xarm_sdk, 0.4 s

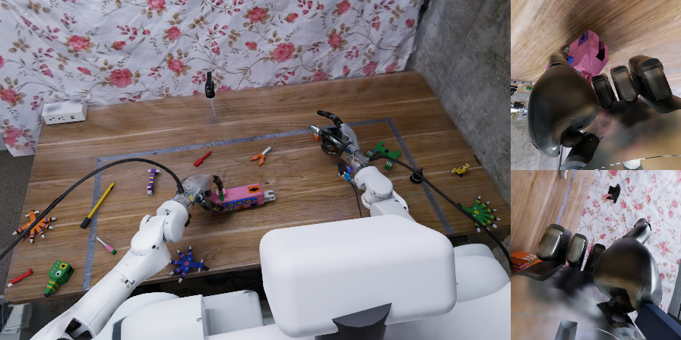R 685 -195 159, 52 82 25, -83 41 37, 95, tips -10 -119 240, -14 -235 238, 9 -149 145, 31 -152 139, 49 -153 126. L 514 115 55, 5 -49 -87, 99 12 -2, 51, tips -37 142 229, -37 205 226, -17 158 128, 3 162 122, 21 171 111. Camera -174 120 1060, 61 -9 -78, -15 -99 0
right.set_servo_cartesian([684.7, -195.1, 158.7, 56.3, 63.6, 116.8])
right.set_gripper_position(850)
right.move_thumb(-10.0, -119.0, 240.2)
right.move_index(-13.9, -234.5, 237.9)
right.move_middle(9.1, -149.4, 144.8)
right.move_ring(30.7, -152.3, 138.6)
right.move_little(49.4, -152.8, 126.1)
left.set_servo_cartesian([514.0, 115.0, 54.9, -179.0, 29.8, 97.3])
left.set_gripper_position(453)
left.move_thumb(-36.6, 142.3, 228.5)
left.move_index(-37.0, 205.4, 226.3)
left.move_middle(-17.0, 158.5, 127.7)
left.move_ring(3.2, 162.1, 122.0)
left.move_little(20.6, 171.1, 110.9)

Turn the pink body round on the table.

left.set_servo_cartesian([513.9, 114.7, 54.7, -179.0, 29.8, 97.2])
left.set_gripper_position(37)
left.move_thumb(-36.6, 142.2, 228.5)
